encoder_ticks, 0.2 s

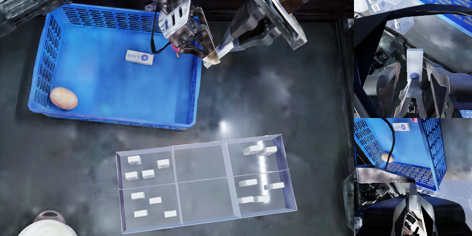R joints -60 10 12 54 70 26, 273 -117 186, -29 70 -65, -40 -71 -58, 8. L joints 42 41 -31 -56 68 41, 259 -89 177, -41 -71 -57, 82 0 -58, 36. Camera 1 0 729, 24 -4 -97, -1 -100 4
1361,2166,2182,2658,2843,2349,8,2522,2510,1690,1412,2824,2513,36

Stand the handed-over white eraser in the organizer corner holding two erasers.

1361,2166,2182,2658,2843,2349,0,2522,2510,1690,1412,2824,2513,40
